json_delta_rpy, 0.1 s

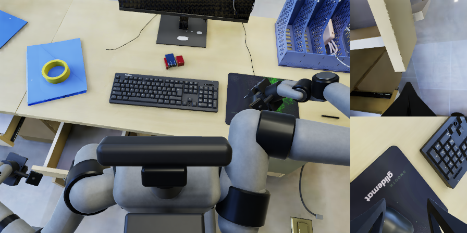R 333 -291 100, 14 47 -87, 70 58 43, 50. L 146 552 -72, 26 6 -96, -90 37 -22, 0. Camera -113 -9 859, 46 -1 -89, -1 -100 1

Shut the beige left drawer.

{"left": {"position": {"x": -4.2, "y": -16.4, "z": -18.8}, "rotation": {"roll": -2.7, "pitch": -2.6, "yaw": 1.8}}}
